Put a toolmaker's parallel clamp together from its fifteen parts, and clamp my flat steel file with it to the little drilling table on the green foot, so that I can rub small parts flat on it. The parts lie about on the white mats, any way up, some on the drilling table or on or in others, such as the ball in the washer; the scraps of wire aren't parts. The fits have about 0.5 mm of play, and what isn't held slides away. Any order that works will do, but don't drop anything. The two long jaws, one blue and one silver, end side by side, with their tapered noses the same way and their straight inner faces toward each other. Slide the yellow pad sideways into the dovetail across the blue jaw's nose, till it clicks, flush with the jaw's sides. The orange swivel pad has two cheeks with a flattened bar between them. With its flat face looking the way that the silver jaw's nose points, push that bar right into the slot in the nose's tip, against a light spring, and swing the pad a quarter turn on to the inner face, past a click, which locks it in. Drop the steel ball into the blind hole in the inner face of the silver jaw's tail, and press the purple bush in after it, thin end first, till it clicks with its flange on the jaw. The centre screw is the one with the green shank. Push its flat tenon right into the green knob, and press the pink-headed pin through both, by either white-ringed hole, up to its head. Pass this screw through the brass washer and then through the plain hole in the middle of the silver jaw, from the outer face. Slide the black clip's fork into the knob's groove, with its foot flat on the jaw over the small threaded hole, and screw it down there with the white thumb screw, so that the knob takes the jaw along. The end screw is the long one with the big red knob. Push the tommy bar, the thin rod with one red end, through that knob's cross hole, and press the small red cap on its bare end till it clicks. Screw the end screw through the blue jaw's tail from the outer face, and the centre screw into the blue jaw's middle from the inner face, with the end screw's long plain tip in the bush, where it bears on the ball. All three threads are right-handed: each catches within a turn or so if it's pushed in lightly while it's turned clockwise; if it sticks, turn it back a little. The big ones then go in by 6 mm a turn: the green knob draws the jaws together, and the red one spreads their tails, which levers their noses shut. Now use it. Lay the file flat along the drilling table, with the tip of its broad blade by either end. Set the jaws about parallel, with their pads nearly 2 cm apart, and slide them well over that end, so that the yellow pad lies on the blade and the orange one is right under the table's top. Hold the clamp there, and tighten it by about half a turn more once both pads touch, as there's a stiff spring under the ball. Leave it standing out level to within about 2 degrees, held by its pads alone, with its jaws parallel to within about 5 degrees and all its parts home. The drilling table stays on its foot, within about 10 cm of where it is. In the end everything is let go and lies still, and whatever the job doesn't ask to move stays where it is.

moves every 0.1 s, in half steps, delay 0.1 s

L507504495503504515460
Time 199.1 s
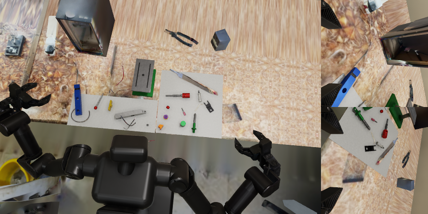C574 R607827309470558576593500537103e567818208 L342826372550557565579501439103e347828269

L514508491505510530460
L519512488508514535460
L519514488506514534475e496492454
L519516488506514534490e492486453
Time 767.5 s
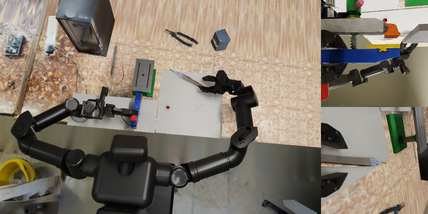C574 R560847388432564537548500588051e587781283 L469821333599504488504400499026e339792299

L507498504497498493490
L508498502499498494490
L508498502
L508498502497500495490
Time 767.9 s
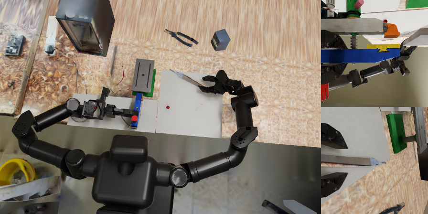C574 R560847388432564537548500588051e587781283 L470822333599504489504400499026e339793299

L506494499497500493490
L503492503497498493490
L503490503
L503490503
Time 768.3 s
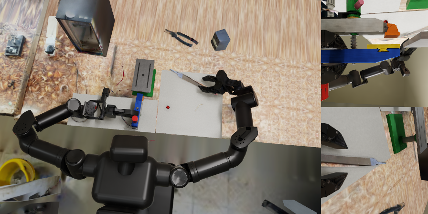C574 R560847388432564537548500588051e587781283 L470823333599503489503400500026e340794300

L503488503
L503490503
L503490503
L503490503
R495506505498500498484 L503490503
R488510508498502498484 L503490503
R486512507498500500488 L504492501
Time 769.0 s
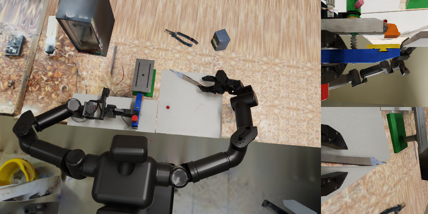C574 R559848388433564537549500587044e587781284 L470823333599502489502400501026e340794300

R489512504498500500495 L502494498
R493514505 L502496498
R493512503
R493512503
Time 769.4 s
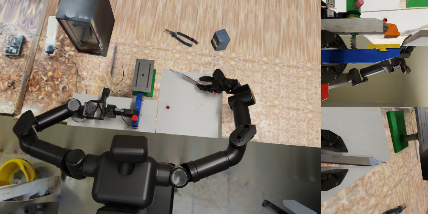C574 R556850390433565537549500587036e586781285 L470822333599501489501400501026e340794300

R495510503
R495510503
R497510503
R500506502
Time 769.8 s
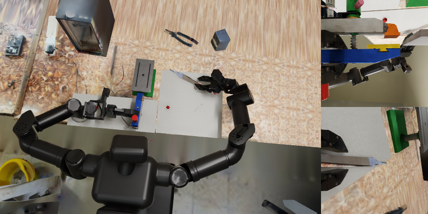C574 R555851391433565537549500587036e585782286 L470822333599501489501400501026e340794300

R500506500
R498508502
R496508501
R496508501
